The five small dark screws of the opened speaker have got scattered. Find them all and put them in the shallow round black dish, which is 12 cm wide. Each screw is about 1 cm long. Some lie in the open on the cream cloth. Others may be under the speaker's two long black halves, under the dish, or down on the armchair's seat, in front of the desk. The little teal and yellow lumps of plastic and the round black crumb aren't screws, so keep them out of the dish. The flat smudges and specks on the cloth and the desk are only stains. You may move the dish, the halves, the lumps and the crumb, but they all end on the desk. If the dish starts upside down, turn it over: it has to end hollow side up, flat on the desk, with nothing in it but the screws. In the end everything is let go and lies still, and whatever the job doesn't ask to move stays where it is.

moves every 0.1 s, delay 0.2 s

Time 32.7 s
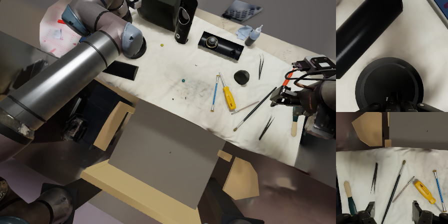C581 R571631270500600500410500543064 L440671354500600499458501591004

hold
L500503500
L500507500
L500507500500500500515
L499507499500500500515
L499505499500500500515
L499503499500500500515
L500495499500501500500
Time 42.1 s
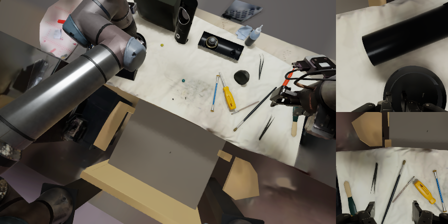C581 R571631270500600500410500543064 L448668341500600499421500561018

L573497426500474500500
L573497426500474500500
L573497425500474500500
L574497425500474499500
L573497426500474499500
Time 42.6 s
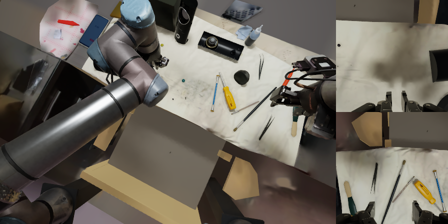C581 R571631270500600500410500543064 L469667319499600500407499538018

L572498426500474499500
L564501435500476500500
L556505443500479500500
L541514458500485500500
L529522471500490500500
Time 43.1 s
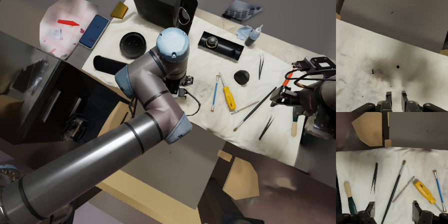C581 R571631270500600500410500543064 L489667300500600500401500514018

L518526482500495500500
L509527489
L505521494
L502514497
L501508498
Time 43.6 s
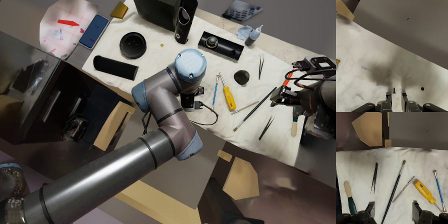C581 R571631270500600500410500543064 L499672290500600500400500501018

L501504499
L500502499
hold
hold
hold
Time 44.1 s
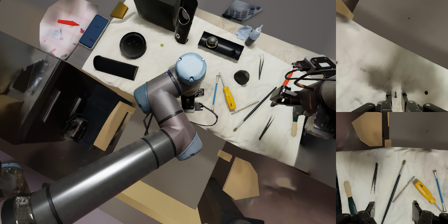C581 R571631270500600500410500543064 L499676289500600500400500501018

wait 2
L501501499
L501504498
L501505498500500500494
L500507498500500500494
L500507499500500500493
L500506500
L500505500
L500504500
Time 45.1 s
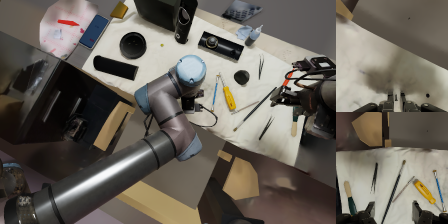C581 R571631270500600500410500543064 L500677288500600500400500501013

L500503500500500500489
L500502500500500500489
L500501500500500500489
hold
hold
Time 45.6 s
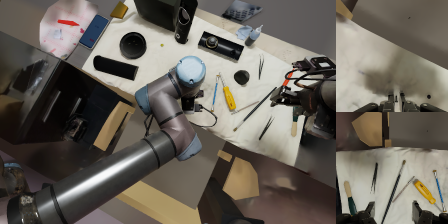C581 R571631270500600500410500543064 L500678288500600500400500501011

hold
L500494500
L500488500
L496471504
L492455507
L475455525501504499497
L457463542501508499497
L443475556501511499497
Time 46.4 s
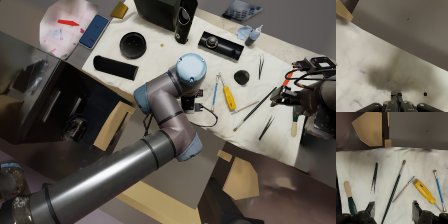C581 R571631270500600500410500543064 L499674289499600499400499501003

L433484565501513500497
L427490569500513500497
L424494571500514500497
L423495573500514500497
L423495573500514500497
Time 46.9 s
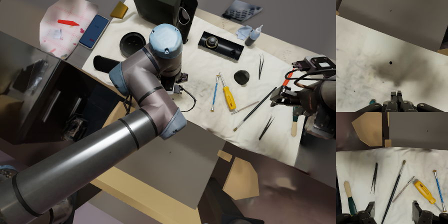C581 R571631270500600500410500543064 L482667304500600500401500512003

L422497573500514500497
L422498573500514500497
L422498573500514500497
L422498573500514500497
L429502566500513500497
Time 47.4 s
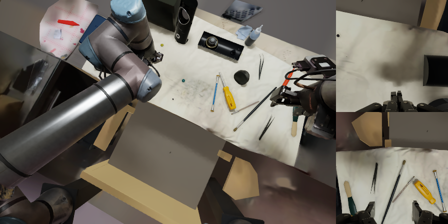C581 R571631270500600500410500543064 L460666326500600500404500527003

L436507560500512500497
L453513543500508500497
L468518529500505500497
L481515517
L490510510
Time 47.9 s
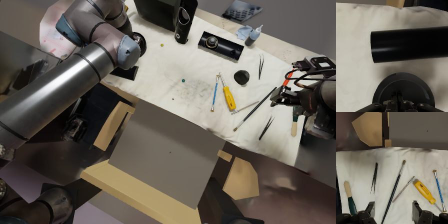C581 R571631270500600500410500543064 L441667344500600499408500538003

L495505506
L497502503
L498500502
L499499502
L499499501
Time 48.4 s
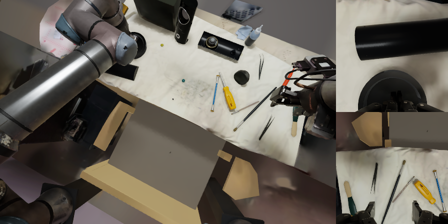C581 R571631270500600500410500543064 L437671348500600499408500540003

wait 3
L500503500
L501507500
L501508500501500500515
L500508500500500500515
L500506499500500500515
L500504499500500500515
L500496498
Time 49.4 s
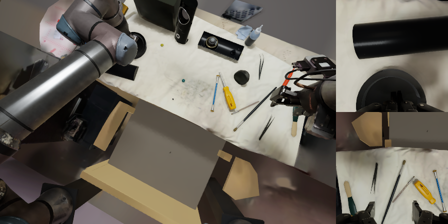C581 R571631270500600500410500543064 L437672348500600500408500540009

L500489498499501500500
L505479484499503501500
L510470469499504501500
L519472446499505501500
L525480425499505501500
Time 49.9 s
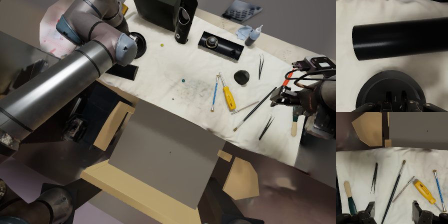C581 R571631270500600500410500543064 L436672348500600499409500540018

L529487411499504501500
L532492403499504500500
L532495398499504500500
L533497396499504500500
L533498394499504501500
